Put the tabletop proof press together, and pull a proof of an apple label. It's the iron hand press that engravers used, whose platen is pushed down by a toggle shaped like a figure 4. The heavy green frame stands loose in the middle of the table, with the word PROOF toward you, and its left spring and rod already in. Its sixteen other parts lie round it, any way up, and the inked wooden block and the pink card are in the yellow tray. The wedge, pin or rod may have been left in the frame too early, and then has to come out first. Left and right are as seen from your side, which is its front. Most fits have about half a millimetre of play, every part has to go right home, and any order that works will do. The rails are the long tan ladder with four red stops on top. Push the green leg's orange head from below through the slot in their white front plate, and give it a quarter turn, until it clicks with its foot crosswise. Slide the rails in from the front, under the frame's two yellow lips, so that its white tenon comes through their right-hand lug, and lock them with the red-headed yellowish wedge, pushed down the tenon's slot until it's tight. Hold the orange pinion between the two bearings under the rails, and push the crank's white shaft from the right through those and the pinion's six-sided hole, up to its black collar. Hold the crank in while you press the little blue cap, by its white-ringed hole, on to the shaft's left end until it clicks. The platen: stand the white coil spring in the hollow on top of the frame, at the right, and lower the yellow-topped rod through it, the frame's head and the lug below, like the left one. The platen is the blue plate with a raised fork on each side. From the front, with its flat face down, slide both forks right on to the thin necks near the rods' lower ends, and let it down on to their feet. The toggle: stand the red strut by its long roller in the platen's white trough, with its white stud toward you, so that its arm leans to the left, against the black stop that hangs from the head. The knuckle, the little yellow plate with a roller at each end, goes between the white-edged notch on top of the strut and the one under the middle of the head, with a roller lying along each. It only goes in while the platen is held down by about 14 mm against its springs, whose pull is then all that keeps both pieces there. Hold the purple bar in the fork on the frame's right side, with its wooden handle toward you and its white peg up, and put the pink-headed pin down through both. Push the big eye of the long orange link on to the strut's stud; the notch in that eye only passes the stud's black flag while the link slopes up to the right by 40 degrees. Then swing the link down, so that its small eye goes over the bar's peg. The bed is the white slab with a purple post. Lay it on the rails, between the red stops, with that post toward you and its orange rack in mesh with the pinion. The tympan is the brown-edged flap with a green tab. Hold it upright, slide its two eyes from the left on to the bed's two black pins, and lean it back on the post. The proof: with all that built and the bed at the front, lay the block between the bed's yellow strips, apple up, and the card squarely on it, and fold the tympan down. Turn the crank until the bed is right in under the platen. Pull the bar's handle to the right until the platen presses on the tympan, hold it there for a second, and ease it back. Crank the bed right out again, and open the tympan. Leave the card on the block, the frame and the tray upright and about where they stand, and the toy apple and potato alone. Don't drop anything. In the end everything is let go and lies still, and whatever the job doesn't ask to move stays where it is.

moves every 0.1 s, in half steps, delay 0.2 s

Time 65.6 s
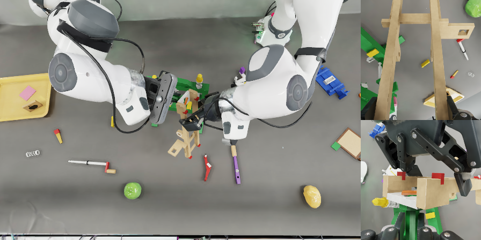C572 R490653323550584521465542417016e399627409 L496664313439578516447474419077e600616405

R472488502408526498490e370324688 L465472516499502510490
R470490502406522494490e368328690 L465470516499502510490
R470490502402520492490e364330690 L465470516499502510490
R470488502403518488490e356332685 L465468516499502510490
R468488502403514484490e348334681 L465466516499502510490
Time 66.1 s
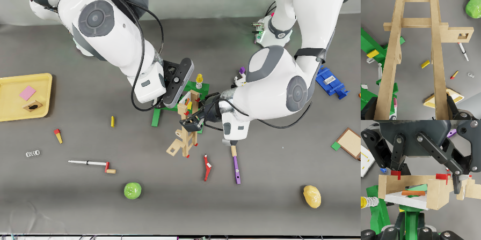C572 R490653323531595499454514413016e399622414 L496665313439578516447475419077e600616405

R466488502405510478490e339334672 L465466514499502510490
R466488502407508474490e333334668 L465464514499502510490
R466488502408506472490e329334666 L465462514499502510490
R464488502418502465490e318334653 L465462514499502510490
R464488502425498457490e307332642 L465460514499502510490
